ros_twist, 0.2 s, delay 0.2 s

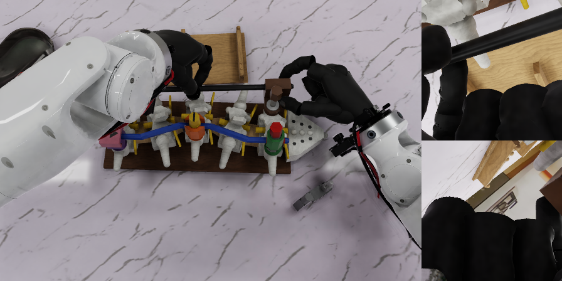R 476 -118 85, 5 99 -15, -100 4 -2, 27, tips -17 -126 207, -9 -158 202, -24 -125 103, -9 -127 94, 10 -120 89. L 474 28 99, -30 -50 -81, 94 -3 -33, 6, tips 6 153 187, 5 157 181, -15 136 94, 0 135 82, 16 126 79. Camera 151 -2 700, 35 2 -93, 0 -100 -2

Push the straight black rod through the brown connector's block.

right_twist: {linear: {x: 0.000, y: 0.001, z: 0.002}, angular: {x: 0.00, y: 0.00, z: 0.00}}
right_gripper: {position: 0.034}
right_thumb: {thumb_x: 0.000, thumb_y: 0.000, thumb_z: 0.000}
right_index: {index_x: 0.000, index_y: 0.000, index_z: 0.000}
right_middle: {middle_x: 0.000, middle_y: 0.000, middle_z: 0.000}
right_ring: {ring_x: 0.000, ring_y: 0.000, ring_z: 0.000}
right_little: {little_x: 0.000, little_y: 0.000, little_z: 0.000}
left_twist: {linear: {x: 0.018, y: -0.003, z: -0.006}, angular: {x: 0.00, y: 0.00, z: 0.00}}
left_gripper: {position: 0.000}
left_thumb: {thumb_x: 0.000, thumb_y: 0.000, thumb_z: 0.000}
left_index: {index_x: 0.000, index_y: 0.000, index_z: 0.000}
left_middle: {middle_x: 0.000, middle_y: 0.000, middle_z: 0.000}
left_ring: {ring_x: 0.000, ring_y: 0.000, ring_z: 0.000}
left_little: {little_x: 0.000, little_y: 0.000, little_z: 0.000}
